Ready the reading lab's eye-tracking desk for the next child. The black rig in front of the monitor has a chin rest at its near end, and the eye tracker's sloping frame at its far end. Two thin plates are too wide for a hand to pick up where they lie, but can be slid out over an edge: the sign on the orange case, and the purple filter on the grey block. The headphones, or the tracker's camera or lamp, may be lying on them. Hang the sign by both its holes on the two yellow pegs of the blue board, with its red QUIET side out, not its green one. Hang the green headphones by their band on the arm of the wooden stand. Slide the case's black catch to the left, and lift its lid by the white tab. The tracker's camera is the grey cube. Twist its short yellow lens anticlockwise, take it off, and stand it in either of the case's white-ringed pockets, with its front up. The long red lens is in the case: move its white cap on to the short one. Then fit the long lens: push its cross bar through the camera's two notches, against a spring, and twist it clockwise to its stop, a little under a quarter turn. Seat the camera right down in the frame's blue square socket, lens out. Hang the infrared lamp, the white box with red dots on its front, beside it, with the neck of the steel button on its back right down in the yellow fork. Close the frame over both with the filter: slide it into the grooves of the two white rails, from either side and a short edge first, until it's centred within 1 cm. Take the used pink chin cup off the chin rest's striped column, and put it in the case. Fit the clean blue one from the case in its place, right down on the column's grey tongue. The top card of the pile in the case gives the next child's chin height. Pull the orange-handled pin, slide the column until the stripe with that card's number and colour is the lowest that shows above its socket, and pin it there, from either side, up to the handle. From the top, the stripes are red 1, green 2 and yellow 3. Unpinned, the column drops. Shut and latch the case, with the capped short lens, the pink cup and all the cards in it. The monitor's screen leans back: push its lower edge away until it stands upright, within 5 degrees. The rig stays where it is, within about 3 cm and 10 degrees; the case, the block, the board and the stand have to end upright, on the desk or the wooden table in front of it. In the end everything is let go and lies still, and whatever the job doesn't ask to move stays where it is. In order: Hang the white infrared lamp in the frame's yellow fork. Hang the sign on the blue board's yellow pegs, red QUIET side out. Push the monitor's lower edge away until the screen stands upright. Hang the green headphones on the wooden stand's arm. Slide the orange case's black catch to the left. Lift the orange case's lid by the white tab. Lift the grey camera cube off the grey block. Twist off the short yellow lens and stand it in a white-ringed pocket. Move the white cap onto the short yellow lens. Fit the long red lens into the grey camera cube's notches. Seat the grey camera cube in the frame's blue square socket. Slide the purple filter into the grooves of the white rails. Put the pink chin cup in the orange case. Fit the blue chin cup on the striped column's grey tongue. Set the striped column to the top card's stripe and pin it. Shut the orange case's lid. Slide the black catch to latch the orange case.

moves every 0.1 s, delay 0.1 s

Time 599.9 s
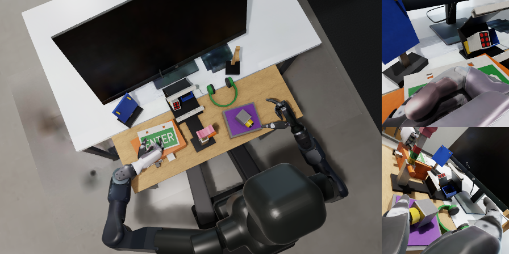C579 R580819322401508510503444583098e651836245 L462838298501540592600503498051e437798206

L500503502500503501500e503506504
L501503500
L501503499
L500503498
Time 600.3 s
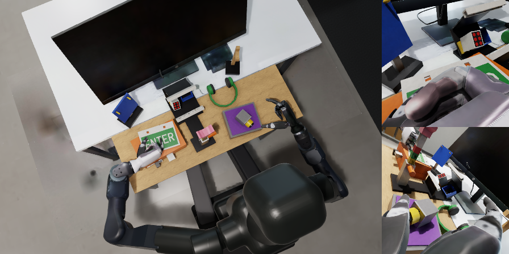C579 R580819322401508510503444583098e651836245 L462838299506539592600504492051e438799208

L500503498
L501502499
L500502499
L500502499
L500502499
L500502499
L500502499
L500502499
R489490500498495501460 L501503499499500500475
R479479499497491503460 L500504499499500500475
R472471498498488503461 L499504499500500500491
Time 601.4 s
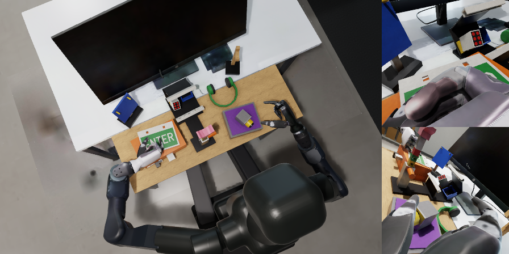C579 R578818322400507507502447585067e651836247 L463839299506540592600504492038e438800208

R481478499499492502478 L499503500
R480479500499491502494 L501502496
R476477499497489503500e489503526 L503502491
R472471498498488503500e485503530 L505502487
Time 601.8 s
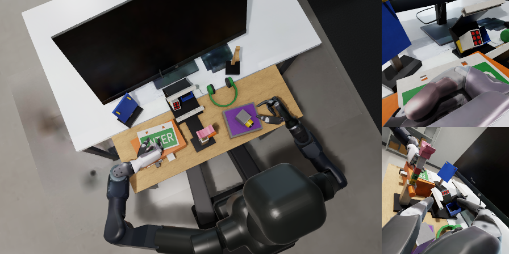C579 R570809322400503493493451587034e651836255 L463839298506539592600504492032e438800208

R481478499500492503500 L504503490
R481478499499492504500 L503503490
R476477499497490504500 L503503488
R471471498498488504500 L505503486
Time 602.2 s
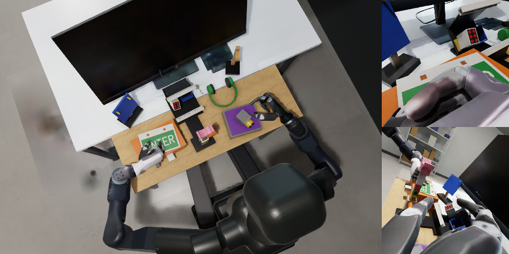C579 R562801322402498481484454587034e647836264 L465839295506539592600504492032e437799205

R480478498499492502500 L504503490
R480478498499491502500 L503503490
R476476498497489503500 L503503488
R472471499498488504500 L505503486e502503485
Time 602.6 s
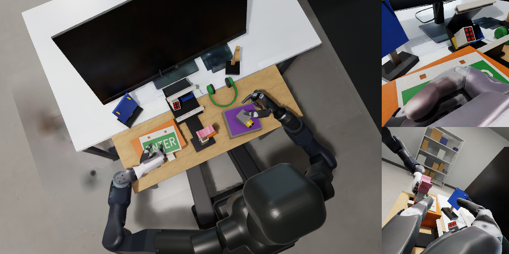C579 R554792321405493469475457587034e642835275 L466839292506539592600504491032e437799202

R481480500499492503500 L504503489e502505489
R480480499499492503500 L503504490
R475477499497490503500 L504503488
R471471498497488504500 L505503486
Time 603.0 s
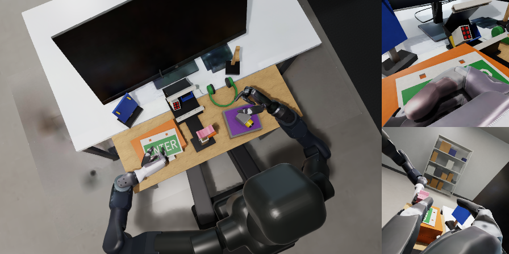C579 R546784321410488458466459585034e635833284 L468839289507538592600504491032e437799198

R480479498499492504500 L504504489
R491489499500496502500 L503489493499499498500
R497498499 L502474494499499497500
L501473496
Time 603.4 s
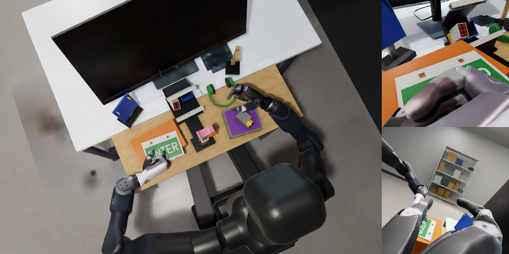C579 R540778321414484451461459582034e629832291 L469838285507541591600502491032e437798195

Re505496503 L503478497504496492500e502501486
Re506495504 L508483494505493484500e508513481
L513492487504492480500
R502498502 L515497485504493480500
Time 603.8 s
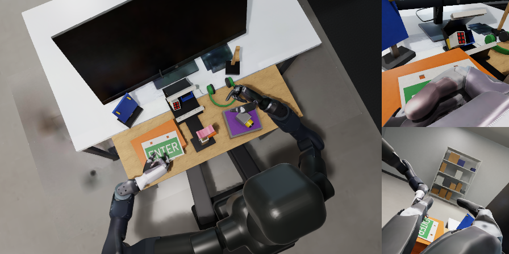C579 R539779320415484449459460582034e629831292 L471832281507539592599490496032e438798189

L514497486505493480500
L513495488505492480500e521529476
L513496488505492480500e525533475
L513496488505492479500
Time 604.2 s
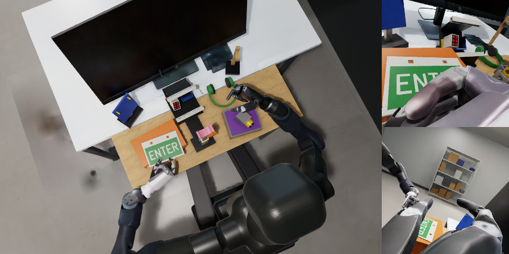C579 R540778321415484450459460582034e630831292 L476833276508533594594465504032e444806181

L511499489504492479500
L510497492505491480500e532533481
Re505496503 L508498495505491480500e538537482
Re505496503 L508499495505491479500
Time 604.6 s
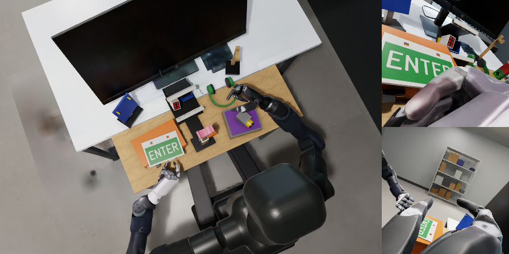C579 R540778321415483450460460582034e630830292 L481834272508527596581442510032e454817174

L507501497505491479500
L505501500505490480500e541531492
L502500503505490481500e546533495
L501500504505490480500
